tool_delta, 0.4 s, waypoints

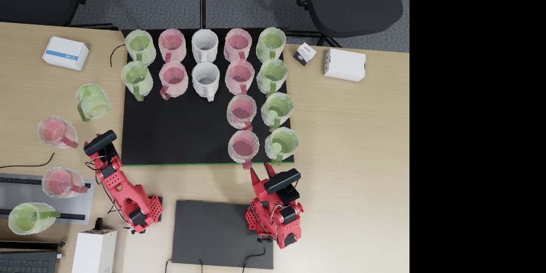R 148 730 98, -32 60 73, -92 -1 -40, 36. L -328 771 192, -50 53 69, 81 1 58, 35. Camera 919, 0 97 25, 100 0 0

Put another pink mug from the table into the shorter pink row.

R500500500500500500501 L448415461544498472501
